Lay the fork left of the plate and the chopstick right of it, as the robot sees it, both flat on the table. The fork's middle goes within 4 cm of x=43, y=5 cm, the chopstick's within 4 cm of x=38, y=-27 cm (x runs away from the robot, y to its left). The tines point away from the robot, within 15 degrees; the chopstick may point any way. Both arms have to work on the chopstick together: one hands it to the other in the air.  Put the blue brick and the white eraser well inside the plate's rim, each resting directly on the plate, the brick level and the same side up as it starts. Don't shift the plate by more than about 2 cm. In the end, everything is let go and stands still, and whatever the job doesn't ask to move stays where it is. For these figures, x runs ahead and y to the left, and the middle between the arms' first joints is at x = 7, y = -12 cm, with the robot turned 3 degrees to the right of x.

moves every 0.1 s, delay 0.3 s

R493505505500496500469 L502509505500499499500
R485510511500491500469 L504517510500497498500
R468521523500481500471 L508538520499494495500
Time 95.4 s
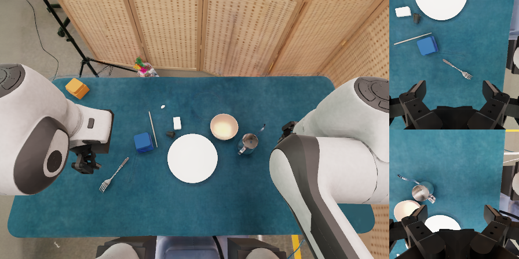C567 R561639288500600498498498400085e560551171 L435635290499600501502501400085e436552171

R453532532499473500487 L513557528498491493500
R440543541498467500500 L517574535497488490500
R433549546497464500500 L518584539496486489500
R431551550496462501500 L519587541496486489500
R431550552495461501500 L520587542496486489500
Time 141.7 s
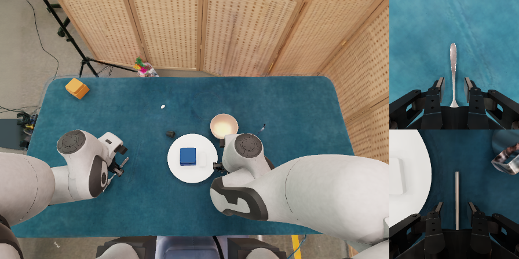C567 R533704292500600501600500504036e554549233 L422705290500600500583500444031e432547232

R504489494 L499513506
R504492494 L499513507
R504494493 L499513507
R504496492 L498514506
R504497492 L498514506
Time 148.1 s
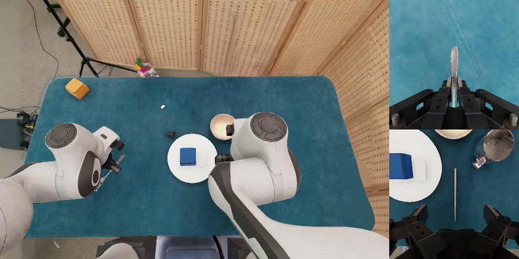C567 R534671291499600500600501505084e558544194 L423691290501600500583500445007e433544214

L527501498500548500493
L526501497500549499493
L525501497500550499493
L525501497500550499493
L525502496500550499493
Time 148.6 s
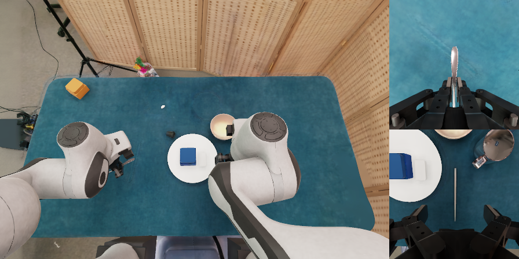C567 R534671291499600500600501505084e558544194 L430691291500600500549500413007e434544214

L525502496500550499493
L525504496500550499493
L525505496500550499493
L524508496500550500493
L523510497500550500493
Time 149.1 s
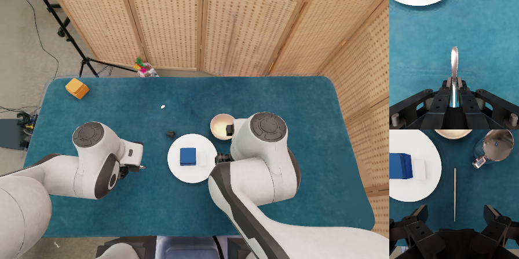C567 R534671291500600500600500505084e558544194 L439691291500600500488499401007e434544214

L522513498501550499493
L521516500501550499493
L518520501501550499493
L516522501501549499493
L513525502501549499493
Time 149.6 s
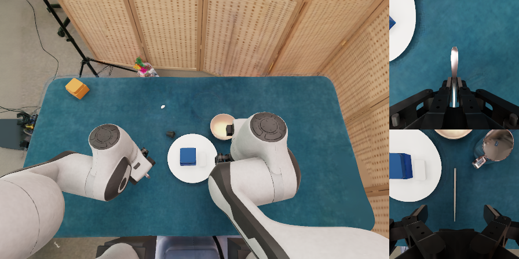C567 R534671291500600500600500505084e558544194 L447693290499600499432499427007e435544217

L510526503500549499493
L507526503500536499493
L505526504500523499493
L504522504501512499493
L505519504501506499493
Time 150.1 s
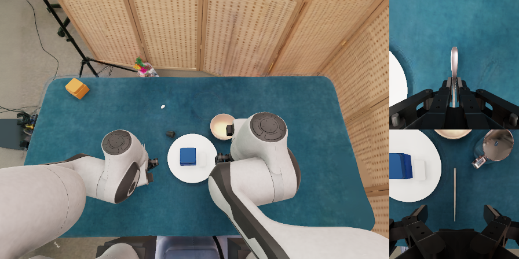C567 R534671291500600500600500505084e558544194 L452701289499600499401499485007e439546226

L505515503501504499493
L505511503501502499493
L504507504
L502504504
L502502504
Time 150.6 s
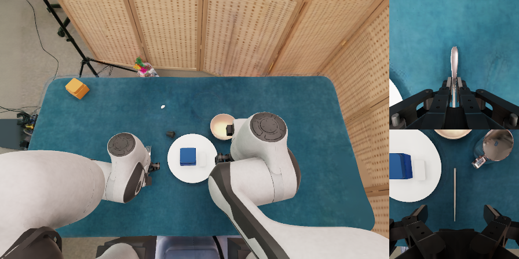C567 R534671291500600500600500505084e558544194 L452707289499600498400499494007e443548233

L502502503502502498493
L502502503
L501502501
L499502500
L497502500
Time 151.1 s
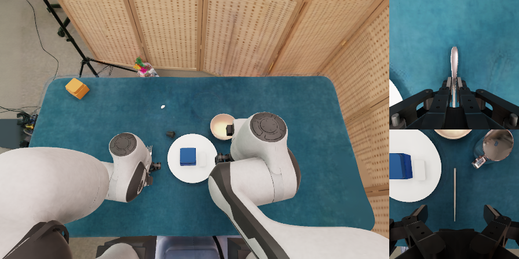C567 R534671291500600500600500505084e558544194 L453708290499600499400499495007e444549235

L498500500
hold
hold
hold
hold
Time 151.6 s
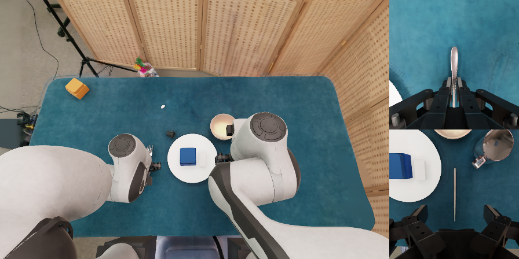C567 R534671291500600500600500505084e558544194 L453708291500600500400500496007e445550236

L500499500500499500540
L500499500500499500540
L500499500500499500540
L500499500500499500540
L500499500500499500540
L500499500500499500540
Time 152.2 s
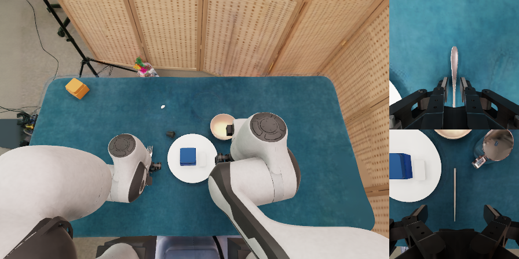C567 R534671291500600500600500505084e558544194 L453708291500600500400500496031e445550236

L500499500500499500532
L500499500500499500520
L500499500500499500509
hold
hold
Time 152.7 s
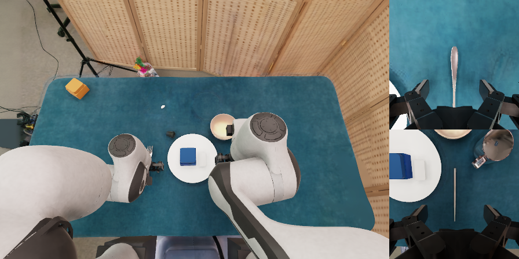C567 R534671291500600500600500505084e558544194 L453708291500600500400500496081e445550236

hold
hold
hold
hold
hold
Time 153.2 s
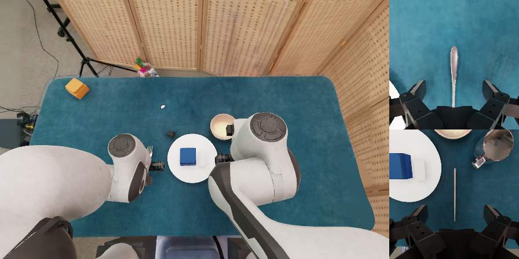C567 R534671291500600500600500505084e558544194 L453708291500600500400500495085e445549236

L501489499
L501479499
L501456499
L501436497
L497422497
L493414496
L485423495
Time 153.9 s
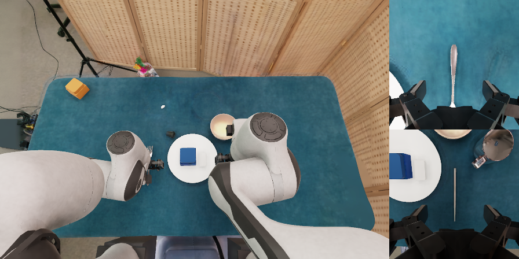C567 R534671291500600500600500505084e558544194 L453703291499600499400499494085e442548230

L476435495
L473455495
L473471496501502503500
L480487497500503503500
L485497497500503503500
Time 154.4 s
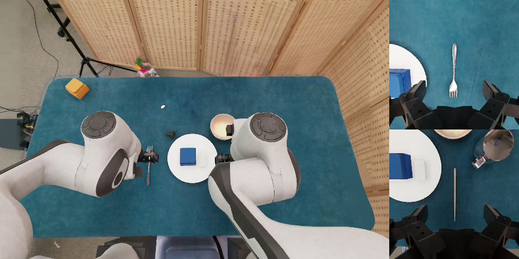C567 R534671291500600500600500505084e558544194 L451676291502600499400502493085e428544200

L488502498500504503500
L489503498500504504500
L489503498500504503500
L489503498500504503500
L491503498499503503500
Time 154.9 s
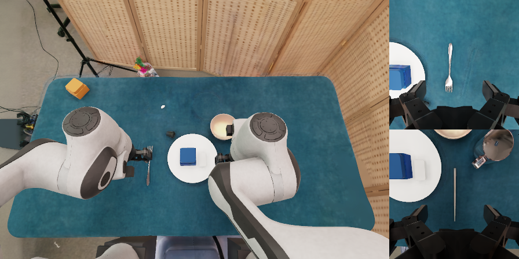C567 R534671291500600500600500505084e558544194 L448670291503600500400503492085e425546191

L493502498
L496501499
hold
hold
hold
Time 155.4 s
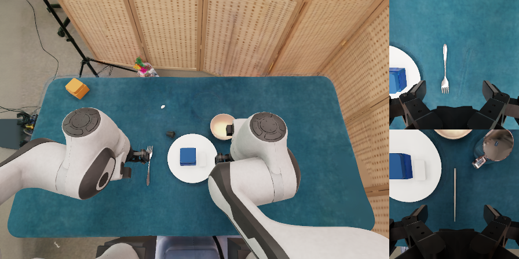C567 R534671291500600500600500505084e558544194 L445670290500600500400500495085e425546191

hold
hold
hold
hold
hold
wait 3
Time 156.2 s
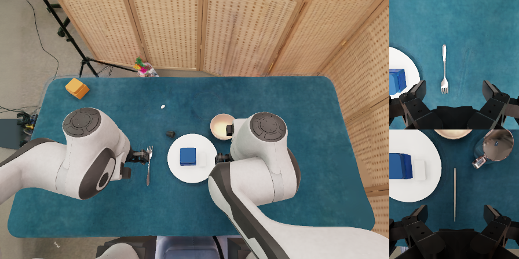C567 R534671291500600500600500505084e558544194 L445670290500600499400500496085e425546191

hold
hold
hold
hold
hold
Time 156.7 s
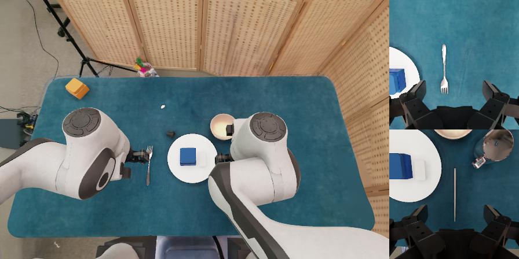C567 R534671291500600500600500505084e558544194 L445670290500600499400500496085e425546191

done
